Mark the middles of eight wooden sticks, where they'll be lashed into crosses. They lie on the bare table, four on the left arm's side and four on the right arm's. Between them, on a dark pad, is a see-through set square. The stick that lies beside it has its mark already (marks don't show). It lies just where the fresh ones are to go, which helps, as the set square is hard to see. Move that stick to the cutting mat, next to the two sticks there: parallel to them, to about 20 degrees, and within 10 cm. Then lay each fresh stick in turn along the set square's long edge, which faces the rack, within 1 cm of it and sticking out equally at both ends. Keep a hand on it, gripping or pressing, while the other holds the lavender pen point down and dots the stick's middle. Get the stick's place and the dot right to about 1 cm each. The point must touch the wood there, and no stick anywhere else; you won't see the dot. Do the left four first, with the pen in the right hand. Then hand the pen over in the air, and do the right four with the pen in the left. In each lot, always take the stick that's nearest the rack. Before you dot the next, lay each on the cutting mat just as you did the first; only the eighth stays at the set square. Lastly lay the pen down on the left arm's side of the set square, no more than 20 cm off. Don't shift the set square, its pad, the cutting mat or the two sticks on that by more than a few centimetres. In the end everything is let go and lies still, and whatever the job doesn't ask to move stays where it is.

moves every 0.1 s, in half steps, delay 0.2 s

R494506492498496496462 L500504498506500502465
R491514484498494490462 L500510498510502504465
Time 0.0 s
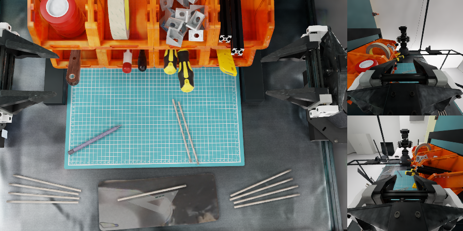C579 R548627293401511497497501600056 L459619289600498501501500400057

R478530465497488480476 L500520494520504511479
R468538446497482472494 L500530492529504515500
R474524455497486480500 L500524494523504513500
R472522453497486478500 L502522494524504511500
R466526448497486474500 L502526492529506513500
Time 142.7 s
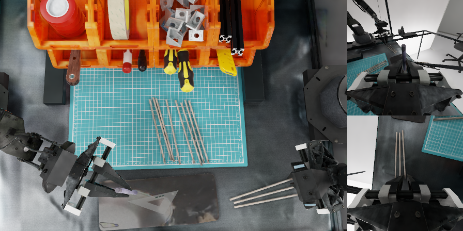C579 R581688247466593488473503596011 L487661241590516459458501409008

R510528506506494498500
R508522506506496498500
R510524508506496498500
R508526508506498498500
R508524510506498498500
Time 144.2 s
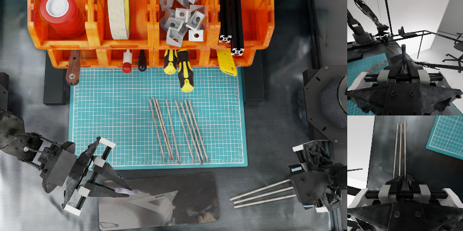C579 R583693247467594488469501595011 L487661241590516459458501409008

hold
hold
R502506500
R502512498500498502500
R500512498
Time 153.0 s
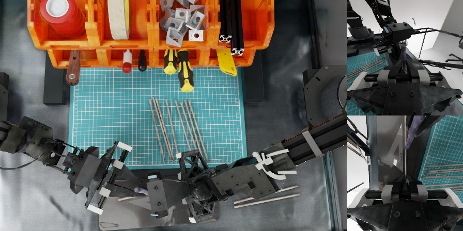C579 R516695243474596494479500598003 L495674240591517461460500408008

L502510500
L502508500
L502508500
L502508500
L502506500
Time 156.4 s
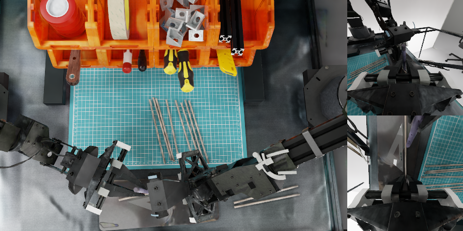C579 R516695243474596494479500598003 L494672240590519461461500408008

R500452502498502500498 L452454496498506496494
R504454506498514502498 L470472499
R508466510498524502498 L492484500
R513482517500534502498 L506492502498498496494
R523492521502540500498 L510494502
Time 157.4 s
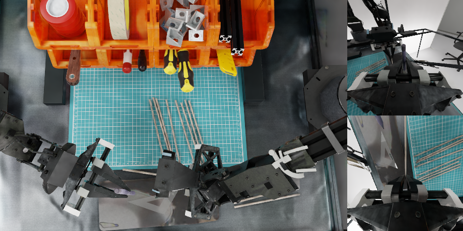C579 R519688248473596504518501598003 L486663240589519459458500409008

R531500523502542498498 L506486500
R531500525504542498498 L506488500
R531500525504542498498 L506488500
R533500526504542498498 L502494500
R533502526502542498498 L502496500
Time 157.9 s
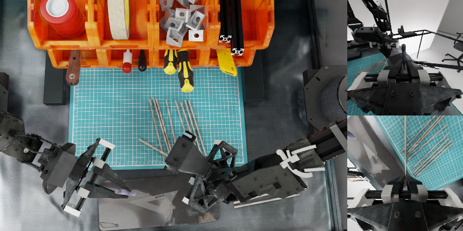C579 R524687252476596513552502585003 L486662240589517458458500409008

R533502526502542498498
R533502526504542498498
R531502525504542498498
R533502526504542498498
R533502528502542498498
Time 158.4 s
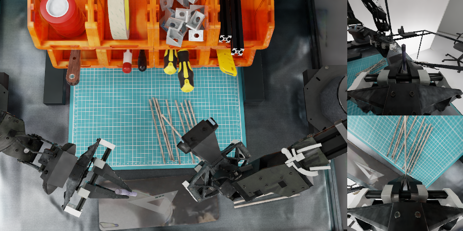C579 R528687256481596520576502564003 L487662240589517459458500409008

R533502528502542496498
R529504525502536496498
R525508525504530496498
R519524521504518496498
R517540519502508496498
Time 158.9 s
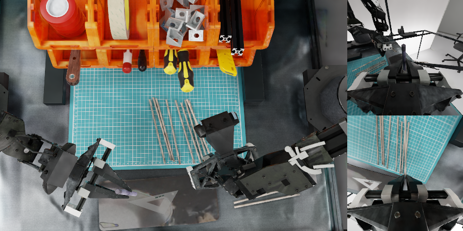C579 R533687259488596525594503535003 L487662240590517459458500409008

R515546517
R515546519504502494498
R513534519506502494514
R513524517504502494508
R513504517504502494500
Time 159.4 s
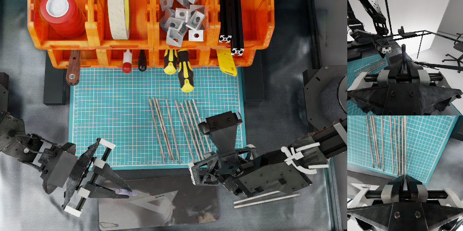C579 R534691260489596525595503530004 L487662240590516459458500409008

R513488517504502494500
R517478513504496496500
R520470509504490498500
R534482502504476498500
R550496494504464498500
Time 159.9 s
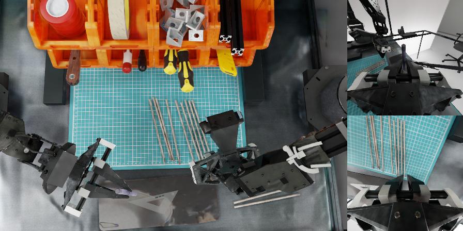C579 R535690261489596526595503530011 L487662240590516459458500409008

R561504487504456498500
R565506485504452498500
R565508487506452498500
R565508487506452500500
R565508487506450500500
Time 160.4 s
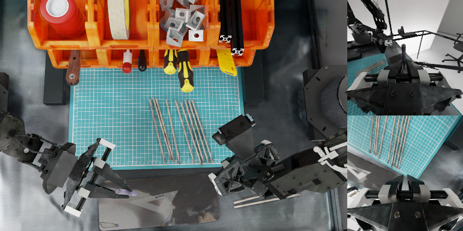C579 R544687258481596522583503555011 L487662240590516459458500409008

R567510487504450500500
R565510489506450498500
R565510489506450498500
R564512491506450500500
R566514491506450500500
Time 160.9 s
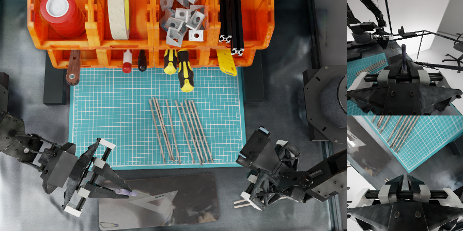C579 R557687253472595515557504582011 L487662240590516459458500409008

R564514491506452500500
R562512491508452500500
R562512491508452500500
R564514493508450498500
R564514493508450500500
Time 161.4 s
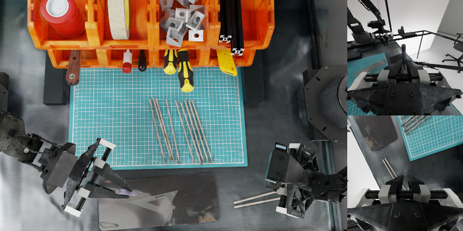C579 R569687248466594504525505597011 L487662240590516459458500409008

R562514493508450500500
R544514500506468498500
R538514502506472500500
R538516506508472500500
R540516504508470500500
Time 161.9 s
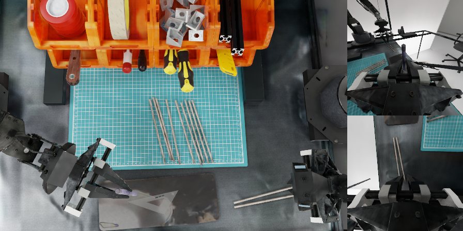C579 R580687243465593493492504600011 L487662240590516459458500409008

R530524505508478498500
R520530509508486498500
R513532513508490498500
R513534517508492498500
R509528516508494498500
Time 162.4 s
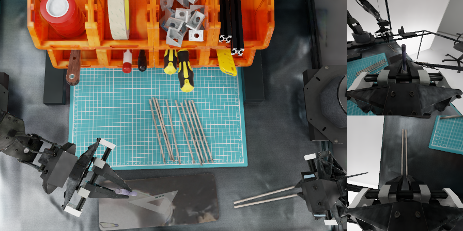C579 R585688241465593488477504597011 L487662240590516459458500409008

R509530518508496498500
R507532518508498498500
R507532518508498498500
R507526518510498498500
R507520520510498498500
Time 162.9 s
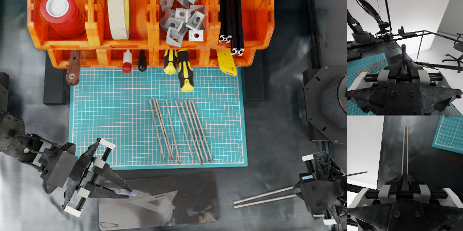C579 R586691241465593487475504597011 L487662240590516459458500409008

R509518520508498498500
R507516520508498498500
R507516520508498496500
R505512514506500498500
R504508510
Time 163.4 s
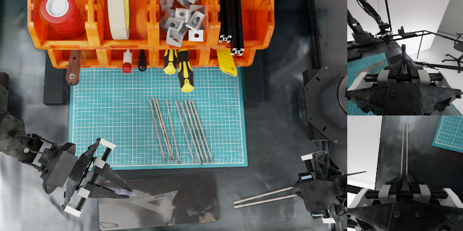C579 R586693242465593488475503597011 L487662240590516459458500409008

R502504506
hold
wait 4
R498506498
R498510498
R498512498
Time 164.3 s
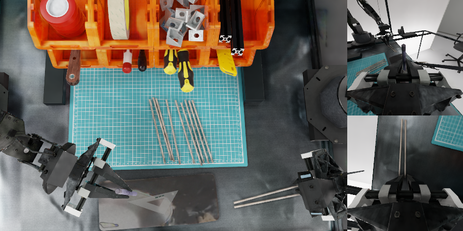C579 R587694243466593490474501597011 L487662240590516459458500409008

R498508500
R498508500
R498506500
R498504500
hold
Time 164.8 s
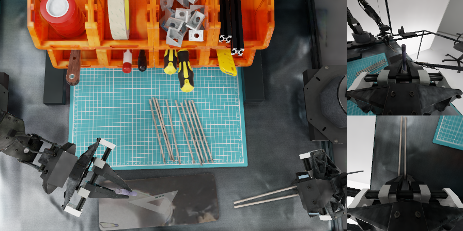C579 R586696243466593490474501597011 L487662240590516459458500409008

R498502502500500500490
R500504502500500498490
hold
R500502502
R500488502
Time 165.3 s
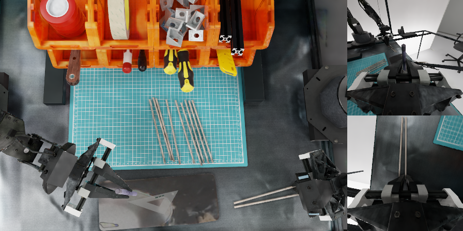C579 R586696243465593490474501597003 L487662240590516459458500409008

R500476500
R486462499
R470454497
R440462491496506500498
R420476492496508500498
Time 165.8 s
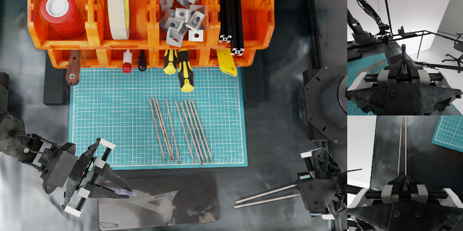C579 R586693244467594491472499596003 L487662240590516459458500409008

R418484490496508500498
R416488490496506498498
R414490490
R406488490496506500498
R432490491496506500498
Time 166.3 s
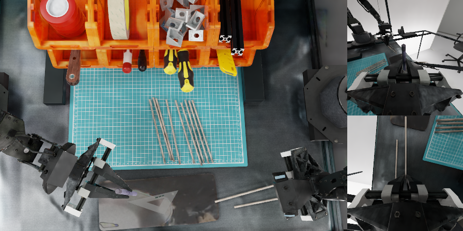C579 R572690244469595493474499596003 L487662240590516459458500409008

R434488491496504500498
R424488490
R406486494496506500498
R430488495496506502498
R430486495496506502498
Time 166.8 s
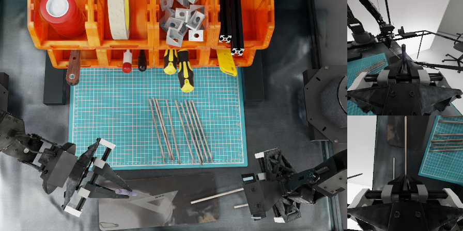C579 R557690244471595493474499597003 L487662240590516459458500409008

R422484492
R406484494496504500498
R430484497496506502498
R430484497496504502498 L504500500
R418482492 L510502500
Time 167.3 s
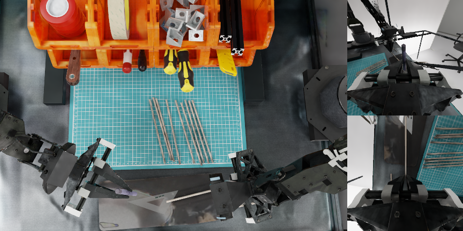C579 R545690244472596494475499597003 L487662240590516459458500409008

R404482495496504502498 L514502499
R428482499496506502498 L512506501
R428482499496504502498 L518512499500498502494
R420480496 L524514499
R414480498498504504498 L526514497
